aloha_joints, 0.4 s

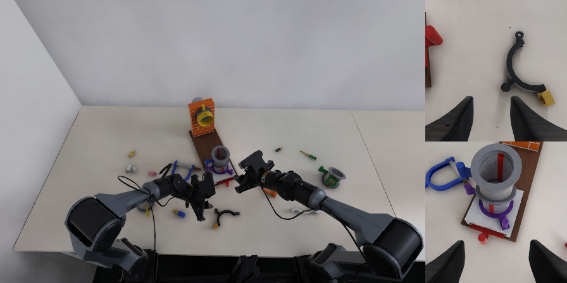R joints 33 79 -43 4 14 -4, 278 -57 162, 53 47 -71, 65 -76 -2, 60. L joints -37 87 -36 -46 29 83, 200 66 82, 10 -50 -86, -98 -21 0, 33. Camera -117 41 929, 57 2 -82, 3 -100 0
[-0.654, 1.517, -0.627, -0.805, 0.509, 1.443, 0.33, 0.573, 1.378, -0.756, 0.077, 0.243, -0.070, 0.61]

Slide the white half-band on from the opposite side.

[-0.688, 1.540, -0.587, -0.873, 0.484, 1.556, 0.33, 0.573, 1.378, -0.756, 0.077, 0.243, -0.070, 0.61]
